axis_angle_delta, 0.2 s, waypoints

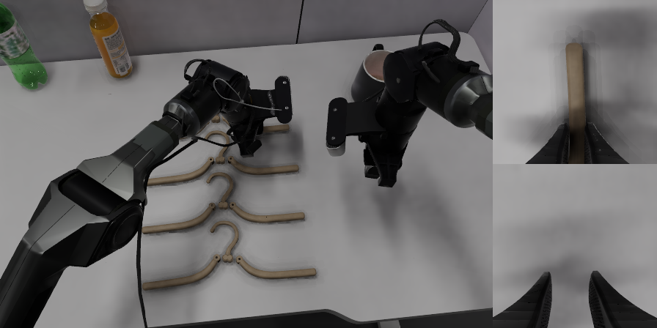R 327 -243 112, -1 0 -100, 98 -20 -1, 26. L 472 -68 15, 25 -27 -93, -96 3 -27, 11. Camera 6 -18 714, 49 -4 -87, -7 -100 0

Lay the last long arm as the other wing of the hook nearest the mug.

right position: 0.0 0.0 0.0
left position: 0.0 0.0 0.3; rotation: -0.39 -0.89 -0.23 0.4; gripper: 0.0
